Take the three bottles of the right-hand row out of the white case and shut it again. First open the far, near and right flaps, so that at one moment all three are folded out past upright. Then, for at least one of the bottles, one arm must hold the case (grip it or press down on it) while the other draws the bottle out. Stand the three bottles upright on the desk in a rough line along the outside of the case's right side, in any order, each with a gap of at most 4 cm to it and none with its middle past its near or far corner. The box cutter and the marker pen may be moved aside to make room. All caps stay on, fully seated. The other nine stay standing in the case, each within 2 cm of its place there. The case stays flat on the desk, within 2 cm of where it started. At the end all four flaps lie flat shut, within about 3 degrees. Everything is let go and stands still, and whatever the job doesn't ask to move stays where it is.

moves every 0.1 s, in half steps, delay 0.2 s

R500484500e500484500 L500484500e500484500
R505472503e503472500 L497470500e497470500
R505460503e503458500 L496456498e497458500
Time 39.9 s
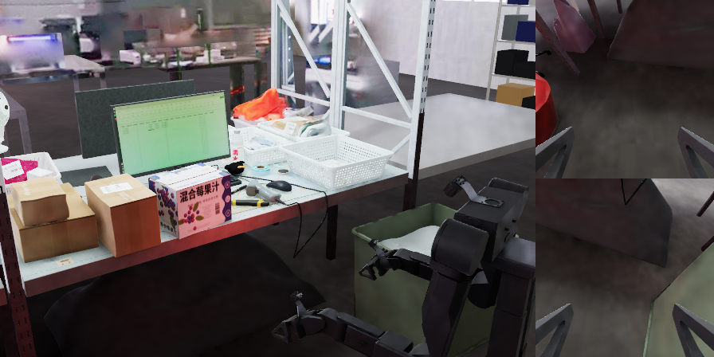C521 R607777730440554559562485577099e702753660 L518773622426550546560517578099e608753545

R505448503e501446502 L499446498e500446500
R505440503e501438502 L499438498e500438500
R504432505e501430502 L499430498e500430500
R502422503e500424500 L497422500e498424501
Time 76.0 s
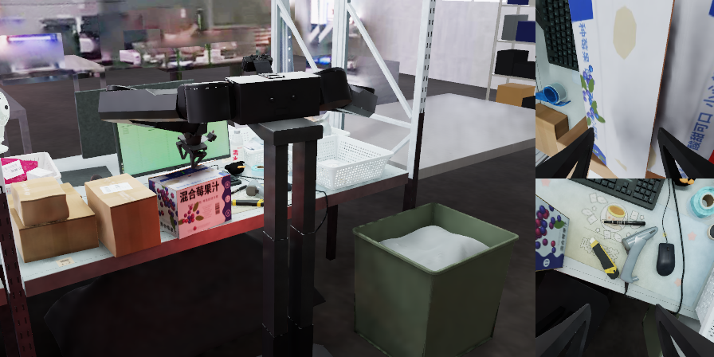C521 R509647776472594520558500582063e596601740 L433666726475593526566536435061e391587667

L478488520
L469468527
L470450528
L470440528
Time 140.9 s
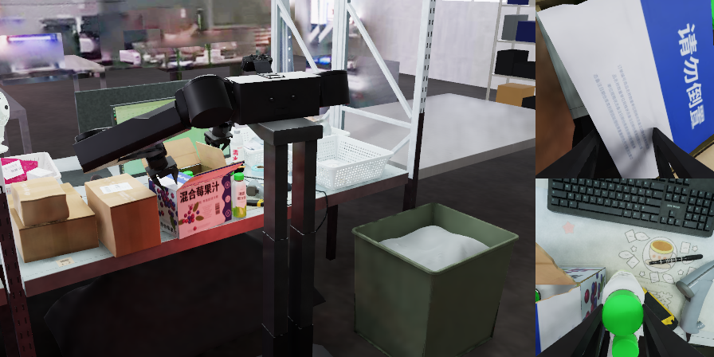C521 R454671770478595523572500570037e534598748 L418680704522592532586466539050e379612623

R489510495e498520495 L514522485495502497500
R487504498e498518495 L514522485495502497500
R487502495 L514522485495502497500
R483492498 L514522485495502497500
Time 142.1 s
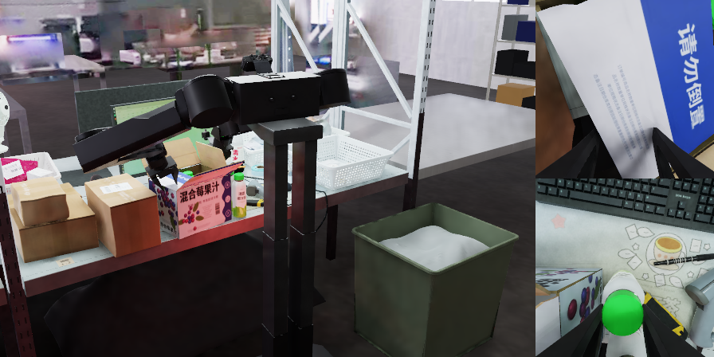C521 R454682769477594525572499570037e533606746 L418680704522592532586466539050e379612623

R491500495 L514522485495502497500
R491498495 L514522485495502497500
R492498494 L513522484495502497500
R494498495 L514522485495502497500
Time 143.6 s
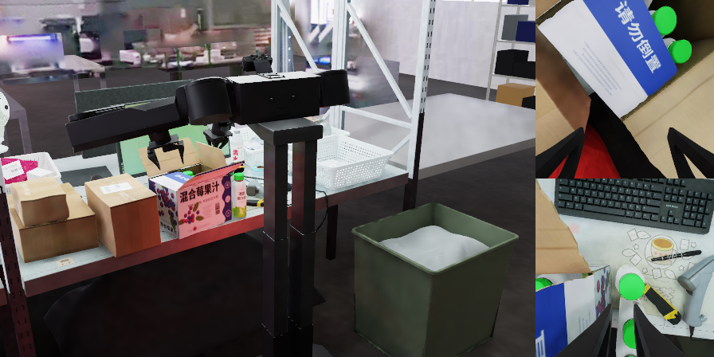C521 R454666762478594527574498568019e534599748 L423656696519597516597480510080e376596625

R439510377496488503500 L563456469496556521500
R443536408498490504500 L575474462496554521500
R464552444499492502500 L582484461501556521500e517450578
R494552481 L591492454501558521500e526446594
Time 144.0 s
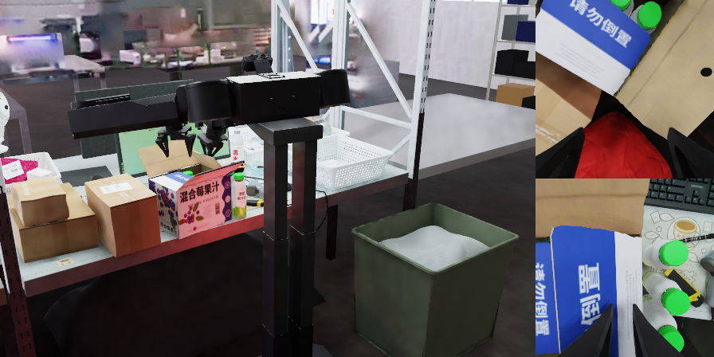C521 R448666741476594525572501569019e528604745 L432646691507600506597494476080e376589633

R502536505 L584492453502558523500
R497510505 L586518454499556520500
R496498503 L575538458499552520500e563484624
R496494500 L539574472495532511500e547500584
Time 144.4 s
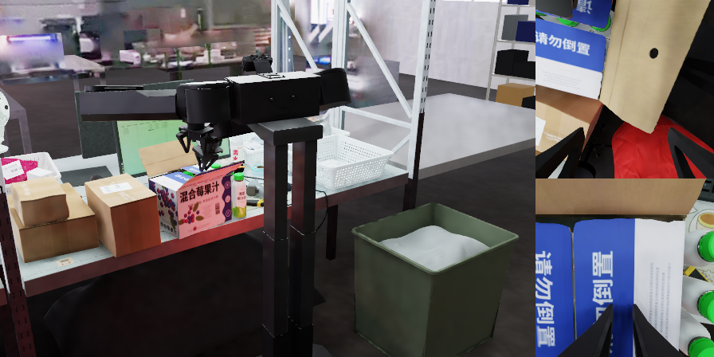C521 R446675736476594524572501570019e524611742 L448645686494599510581511443080e382583651

R496494500 L497598492496516507500
R497494501 L474572494493496505500
R497494501 L480540481487492504500
R497494501 L490508488495496502500
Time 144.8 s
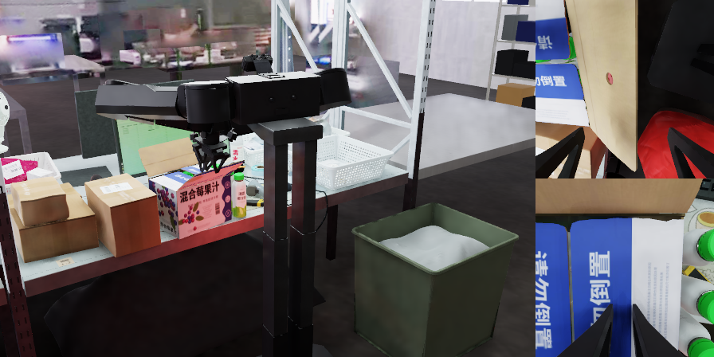C521 R446676737476594524572501570019e524611742 L457657685491598515566517427080e390584666

R497494501 L495504488
R498496499 L494504490
R498496499 L495504488
R498496499 L494504490
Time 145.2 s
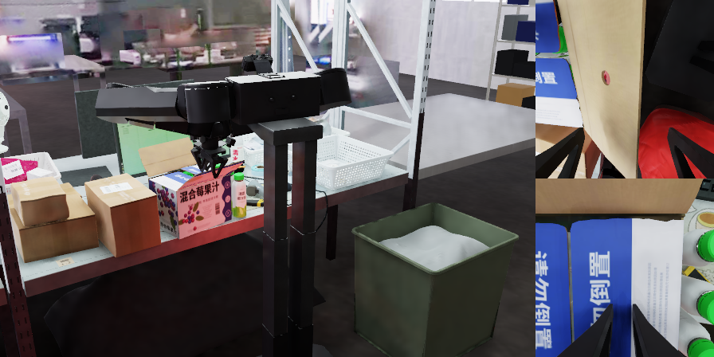C521 R446676737476594524572501570019e524611742 L456660685490599512567516428080e390586666

R498496499 L496502494
R498496499 L497500496
hold
hold
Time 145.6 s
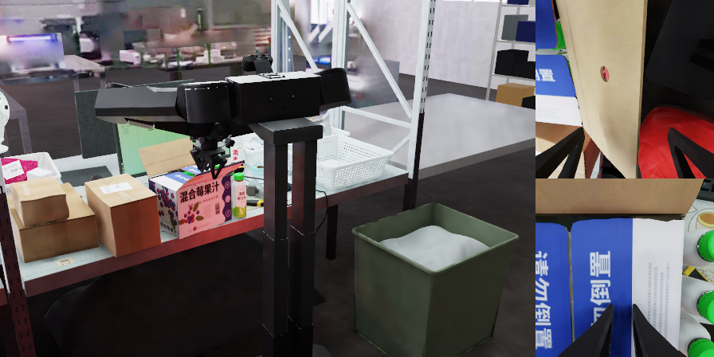C521 R446676737476594524571501570019e524611742 L455660684489599511568516428080e390586666

hold
R499504502
R500512500
R501514498
R502516501
R504522500
R507524499
R507524499
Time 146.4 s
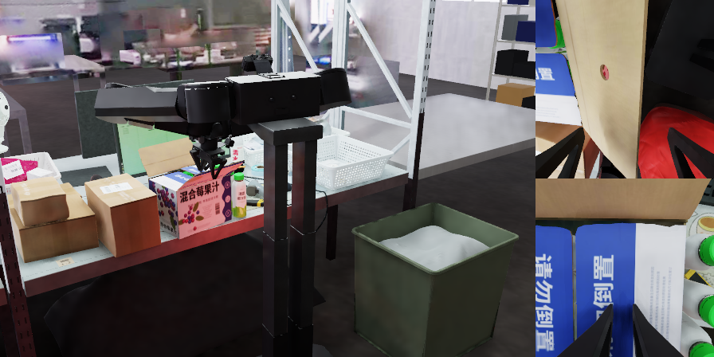C521 R445676737474593525571501571019e524611741 L455660684489599511568516428080e390586666

R504524500
R504522500
R500500500500500500500
hold
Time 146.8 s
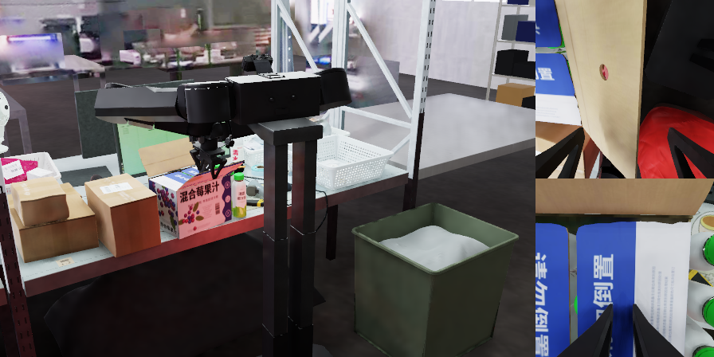C521 R445677737474593525571501571019e524612741 L455660684489599511568515428080e390586666

hold
R501504498
R508474502
R515444505
R515426510500500500500
R531430522 Le506482510
R546440528498500499500 Le508480511
R549448527 L499494506
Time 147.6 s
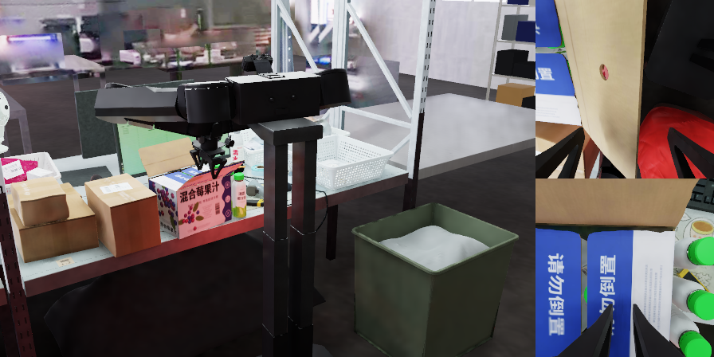C521 R446668737475593525570500571019e525606743 L455661683490599510568514428080e390586666

R553460533499494502540 L489488521
R559474534498488504540 L478480534506502501500
R571484542499492502526 L465474547509496504500
R572484548499494502507e596492514 L459476551507492504500
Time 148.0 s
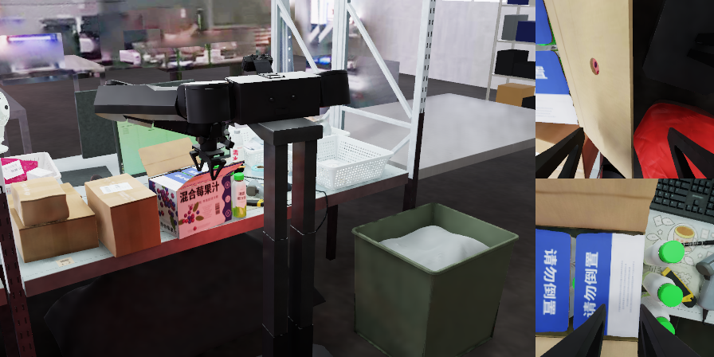C521 R453660742473593525567499575043e534598747 L454660682489599509566514426080e389584665

R566482542498490504500e594494509 L461478547506492501500
R563484543500494504500 L460476549508492502500
R571492542501494503500 L456478556506492501500
R567488540501490503500 L451482567506494501500
